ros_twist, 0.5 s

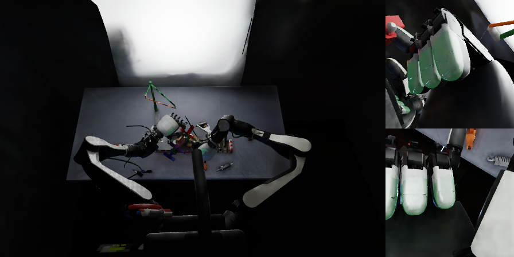R 328 -58 147, 44 -22 -87, 71 -51 48, 56, tips 28 108 71, 34 29 79, 15 70 -3, 30 67 -19, 44 66 -31. L 408 42 128, 20 -65 -73, 65 -46 60, 11, tips 9 -92 84, 7 -54 87, 16 -80 19, 36 -79 13, 54 -79 7. Camera -132 25 1203, 46 -3 -89, -1 -100 2

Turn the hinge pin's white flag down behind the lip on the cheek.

right_twist: {linear: {x: 0.020, y: 0.034, z: -0.020}, angular: {x: 0.03, y: 0.05, z: 0.01}}
right_gripper: {position: 0.061}
right_thumb: {thumb_x: 0.000, thumb_y: 0.000, thumb_z: 0.000}
right_index: {index_x: 0.000, index_y: 0.000, index_z: 0.000}
right_middle: {middle_x: 0.000, middle_y: 0.000, middle_z: 0.000}
right_ring: {ring_x: 0.000, ring_y: 0.000, ring_z: 0.000}
right_little: {little_x: 0.000, little_y: 0.000, little_z: 0.000}
left_twist: {linear: {x: 0.000, y: 0.000, z: 0.000}, angular: {x: 0.00, y: 0.00, z: 0.00}}
left_gripper: {position: 0.000}
left_thumb: {thumb_x: 0.000, thumb_y: 0.000, thumb_z: 0.000}
left_index: {index_x: 0.000, index_y: 0.000, index_z: 0.000}
left_middle: {middle_x: 0.000, middle_y: 0.000, middle_z: 0.000}
left_ring: {ring_x: 0.000, ring_y: 0.000, ring_z: 0.000}
left_little: {little_x: 0.000, little_y: 0.000, little_z: 0.000}
